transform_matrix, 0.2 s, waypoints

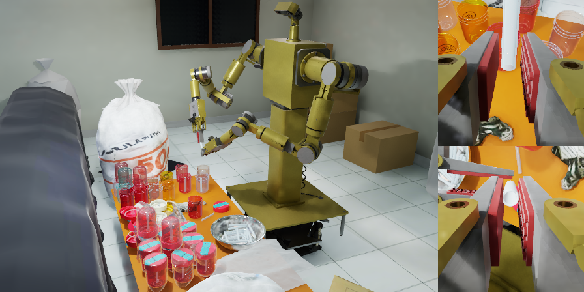R 442 -101 352, 6 49 -87, 29 -84 -46, 9. L 434 -54 296, 18 -80 -57, -97 -23 0, 14. Camera 989 1675 997, -32 -88 -34, -94 34 0
right matrix: 0.954 0.293 0.061 0.442 0.226 -0.839 0.494 -0.101 0.196 -0.458 -0.867 0.352; gripper: 0.009
left matrix: 0.132 -0.974 0.184 0.434 -0.555 -0.227 -0.800 -0.054 0.821 0.004 -0.571 0.296; gripper: 0.014

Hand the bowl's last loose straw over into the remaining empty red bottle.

right matrix: 0.954 0.293 0.059 0.442 0.227 -0.839 0.495 -0.103 0.195 -0.459 -0.867 0.357
left matrix: 0.132 -0.974 0.183 0.433 -0.555 -0.226 -0.800 -0.050 0.821 0.004 -0.571 0.299; gripper: 0.033
